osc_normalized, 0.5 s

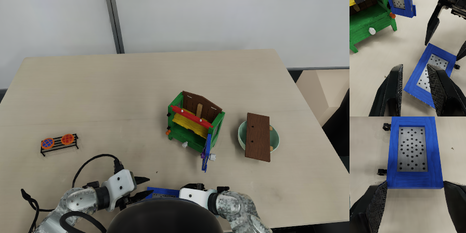R 227 -39 49, 29 65 -70, 95 -13 28, 59. L 246 52 111, 39 -83 -40, -92 -37 -13, 26. Camera 19 2 671, 63 -3 -78, -2 -100 2

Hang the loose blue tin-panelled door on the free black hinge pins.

[0.037, -0.085, 0.108, -0.237, -0.373, 0.313, 0.57, 0.002, 0.000, -0.001, 0.003, -0.003, -0.001, 0.38]
